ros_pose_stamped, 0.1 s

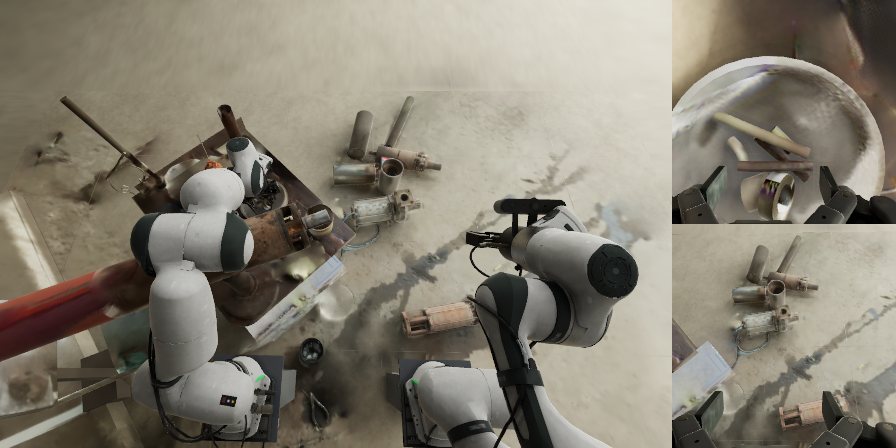R 351 -368 410, 50 0 -86, -1 -100 -1, 89. L 646 308 24, -1 0 -100, 32 -95 0, 85. Camera 55 -12 1121, 41 2 -91, 2 -100 -2
right_pose: {position: {x: 0.3512, y: -0.3683, z: 0.4099}, orientation: {x: -0.965, y: 0.005, z: -0.261, w: 0.004}}
right_gripper: {position: 0.0892}
left_pose: {position: {x: 0.6462, y: 0.3085, z: 0.0236}, orientation: {x: 0.987, y: 0.163, z: -0.003, w: 0.001}}
left_gripper: {position: 0.0852}

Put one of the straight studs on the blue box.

left_pose: {position: {x: 0.6476, y: 0.3084, z: 0.0182}, orientation: {x: 0.987, y: 0.161, z: -0.003, w: 0.002}}
left_gripper: {position: 0.0842}
